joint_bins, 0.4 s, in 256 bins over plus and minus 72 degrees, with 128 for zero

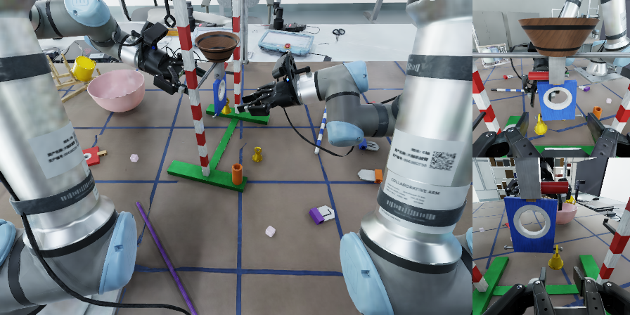R joints 89 -65 131 -188 -30 -56, 493 -10 138, 25 87 -42, 96 -28 0, 45. L joints -79 -109 -101 -111 34 147, 487 106 207, -26 -90 -34, -96 28 0, 88. Camera -133 -7 579, 68 2 -73, 2 -100 -2

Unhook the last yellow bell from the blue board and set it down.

136 139 121 113 123 141 132 128 128 128 128 128 128 255
